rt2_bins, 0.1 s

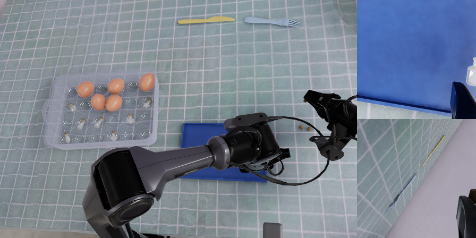R 320 -115 135, 69 62 -38, 0 53 85, 7. L 201 13 38, 11 6 -99, 14 -99 -4, 23. Camera -30 7 863, 38 21 -90, 6 -98 -21

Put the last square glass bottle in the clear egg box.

0 128 128 128 128 128 128 249 128 128 128 128 128 128 198
